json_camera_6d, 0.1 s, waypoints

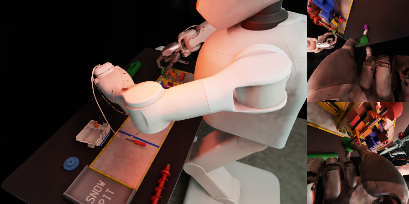R 59 -190 1182, -24 90 36, 87 37 -33, 9, tips -47 -84 192, -45 -101 194, -28 -77 96, -8 -81 90, 9 -89 81. L -174 -110 1029, 28 36 89, -82 -39 41, 31, tips -54 73 195, -52 113 196, -29 79 95, -10 81 92, 9 87 82. Camera 765, 0 -73 -68
{"right": {"position": [0.059, -0.190, 1.182], "rotation": [0.434, -0.237, 0.869, 0.869, 0.365, -0.334], "gripper": 0.009, "thumb": [-0.047, -0.084, 0.192], "index": [-0.045, -0.101, 0.194], "middle": [-0.028, -0.077, 0.096], "ring": [-0.008, -0.081, 0.090], "little": [0.009, -0.089, 0.081]}, "left": {"position": [-0.174, -0.110, 1.029], "rotation": [-0.499, 0.846, -0.189, -0.821, -0.393, 0.414], "gripper": 0.031, "thumb": [-0.054, 0.073, 0.195], "index": [-0.052, 0.113, 0.196], "middle": [-0.029, 0.079, 0.095], "ring": [-0.010, 0.081, 0.092], "little": [0.009, 0.087, 0.082]}}

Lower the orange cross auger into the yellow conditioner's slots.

{"right": {"position": [0.058, -0.187, 1.185], "rotation": [0.444, -0.244, 0.862, 0.865, 0.368, -0.341], "gripper": 0.000, "thumb": [-0.047, -0.084, 0.192], "index": [-0.045, -0.101, 0.193], "middle": [-0.028, -0.077, 0.096], "ring": [-0.008, -0.081, 0.090], "little": [0.009, -0.089, 0.081]}, "left": {"position": [-0.175, -0.111, 1.029], "rotation": [-0.499, 0.846, -0.190, -0.821, -0.391, 0.416], "gripper": 0.034, "thumb": [-0.053, 0.074, 0.195], "index": [-0.051, 0.111, 0.195], "middle": [-0.029, 0.079, 0.095], "ring": [-0.010, 0.081, 0.092], "little": [0.009, 0.088, 0.082]}}
